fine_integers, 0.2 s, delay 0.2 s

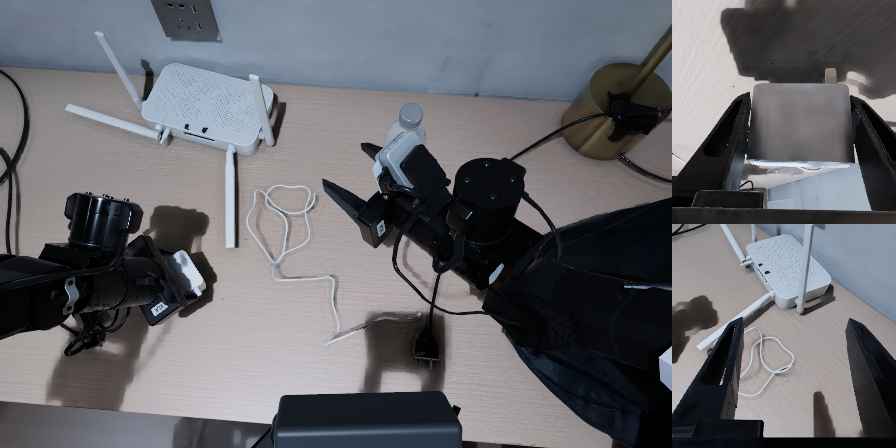R 398 -16 210, 68 69 -26, 71 -70 1, 60. L 320 218 44, 29 -28 -92, 85 51 11, 56. Camera 141 6 687, 37 -1 -93, -2 -100 0
39803,-1553,21049,-20077,-8428,-15506,6015,31987,21825,4354,13712,23668,-1363,5591

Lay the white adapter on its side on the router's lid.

39807,-1567,21049,-20083,-8426,-15506,6027,39546,22452,6111,18762,19582,3405,4266
